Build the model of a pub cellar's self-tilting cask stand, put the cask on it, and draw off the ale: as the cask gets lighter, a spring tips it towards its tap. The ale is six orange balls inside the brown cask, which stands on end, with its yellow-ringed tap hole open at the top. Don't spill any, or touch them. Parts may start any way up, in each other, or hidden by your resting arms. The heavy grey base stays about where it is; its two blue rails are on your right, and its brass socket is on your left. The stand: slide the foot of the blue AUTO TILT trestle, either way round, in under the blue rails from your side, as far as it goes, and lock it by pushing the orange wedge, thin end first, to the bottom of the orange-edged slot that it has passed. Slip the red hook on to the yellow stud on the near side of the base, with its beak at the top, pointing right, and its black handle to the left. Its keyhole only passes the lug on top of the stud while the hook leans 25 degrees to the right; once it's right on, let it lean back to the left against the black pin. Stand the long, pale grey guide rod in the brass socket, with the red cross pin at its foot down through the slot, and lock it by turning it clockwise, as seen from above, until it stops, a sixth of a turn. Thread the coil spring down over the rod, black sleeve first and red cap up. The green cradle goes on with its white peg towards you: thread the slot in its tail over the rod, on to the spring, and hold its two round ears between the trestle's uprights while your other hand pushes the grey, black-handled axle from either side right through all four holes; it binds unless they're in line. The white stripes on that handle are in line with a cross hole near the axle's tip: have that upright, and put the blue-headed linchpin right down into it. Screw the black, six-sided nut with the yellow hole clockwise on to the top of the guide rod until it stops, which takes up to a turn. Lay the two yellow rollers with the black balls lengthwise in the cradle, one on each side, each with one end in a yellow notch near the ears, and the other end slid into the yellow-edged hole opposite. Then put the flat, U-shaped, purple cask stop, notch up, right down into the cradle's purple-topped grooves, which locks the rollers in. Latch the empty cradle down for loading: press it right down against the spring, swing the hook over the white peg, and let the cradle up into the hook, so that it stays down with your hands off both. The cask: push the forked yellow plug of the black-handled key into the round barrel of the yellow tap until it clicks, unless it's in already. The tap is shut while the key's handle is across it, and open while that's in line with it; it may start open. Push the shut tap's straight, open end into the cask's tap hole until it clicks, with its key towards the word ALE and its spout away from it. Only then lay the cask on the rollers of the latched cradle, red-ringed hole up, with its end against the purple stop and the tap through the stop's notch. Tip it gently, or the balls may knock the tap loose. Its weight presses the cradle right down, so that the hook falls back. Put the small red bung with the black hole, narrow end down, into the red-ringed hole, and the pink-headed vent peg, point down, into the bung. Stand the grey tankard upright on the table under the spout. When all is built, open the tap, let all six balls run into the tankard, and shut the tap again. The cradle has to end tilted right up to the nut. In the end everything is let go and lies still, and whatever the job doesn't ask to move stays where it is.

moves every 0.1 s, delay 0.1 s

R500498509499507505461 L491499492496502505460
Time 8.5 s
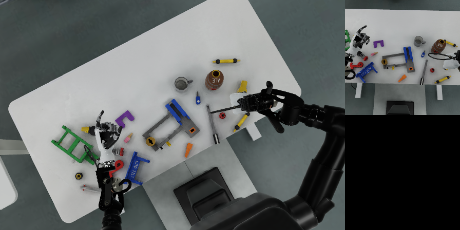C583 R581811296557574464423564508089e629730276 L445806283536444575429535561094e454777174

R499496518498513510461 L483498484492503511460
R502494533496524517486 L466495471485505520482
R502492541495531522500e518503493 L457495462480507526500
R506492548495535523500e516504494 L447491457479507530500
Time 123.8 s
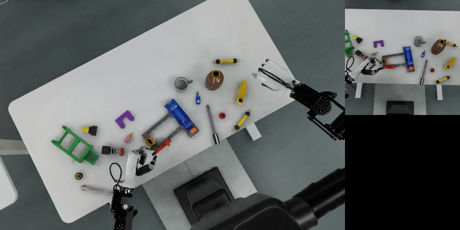C583 R584788321465593484425483564026e661735252 L485822252588495546453493588023e457782147

L466510476494510536500
L460510475493510540500
L461510474493511541500
L461509474493511541500
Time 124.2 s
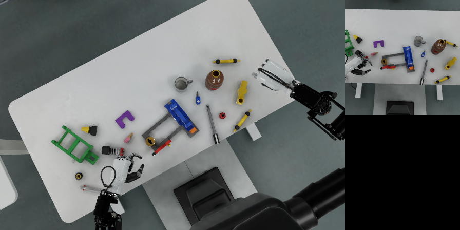C583 R584788321465593484425483564026e661735252 L472827242584545531474483595024e450767143

L461509473493511541500
L462509473493511541500
L462509474493511540500
L466508476493510536500
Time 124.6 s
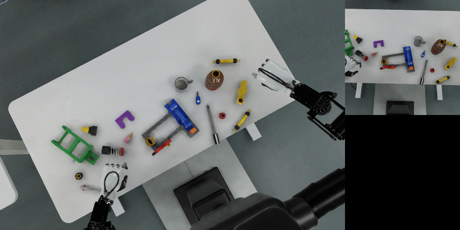C583 R584788321465593484425483564026e661735252 L456832230545589512501486599024e448754140

L469508477494509534500
L479505483496507524500
L487504488497504515500
L492502494498502508500
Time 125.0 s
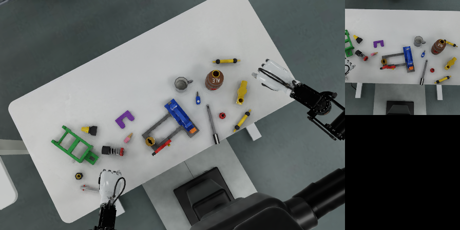C583 R584788321465593484425483564026e661735252 L445835223504600502516498599024e448748138

L498501497
hold
hold
L490504494
L481507489
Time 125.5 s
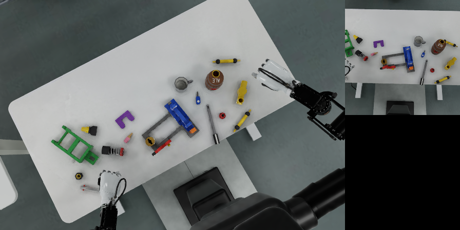C583 R584788321465593484425483564026e661735252 L444836222500600501518499598024e448748137

L469512482
L464514479
L464516478
L467517480499498500500
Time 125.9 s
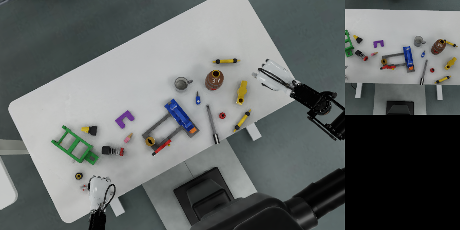C583 R584788321465593484425483564026e661735252 L432840215500600501518499598024e448748137

L480520487
L491522494
L500520498
L501517499
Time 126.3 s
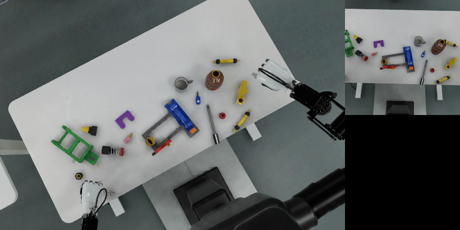C583 R584788321465593484425483564026e661735252 L424848211500600500516500599024e448753138

L500509500500500499473
L500503500500500500473e498499504
L500500500500500500492
L500500499500500500492
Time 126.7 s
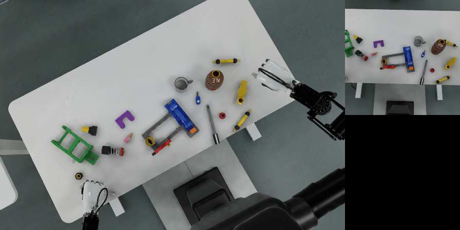C583 R584788321465593484425483564026e661735252 L424851211500600500516500599012e448755139

L500500499500500500492
hold
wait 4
L500486500
L500472500
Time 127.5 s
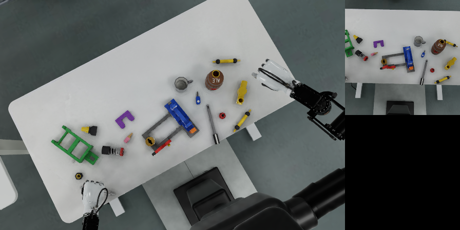C583 R584788321465593484425483564026e661735252 L425850210500600500517500599012e448754139

L498467502
L498471501
L499483501
L499494502
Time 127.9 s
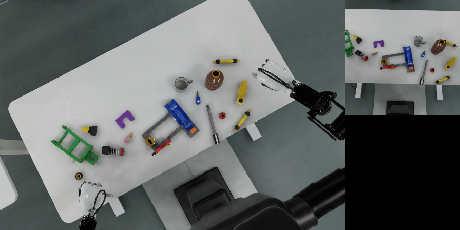C583 R584788321465593484425483564026e661735252 L425840210500600500516500599012e448746137

L500499502
L500499502
L500499502
L500499502
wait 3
L508496508502497492492
L516493516503494484492
L526488528506491473492
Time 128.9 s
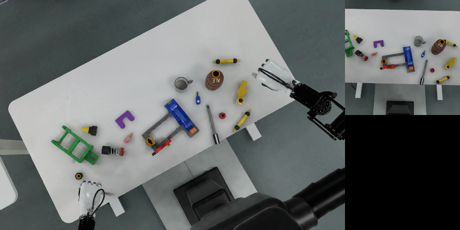C583 R584788321465593484425483564026e661735252 L427838212509600502513497599012e448746137

L535485536509488465492
L538484540510486462492
L540485540509486461492
L540485540509486461492
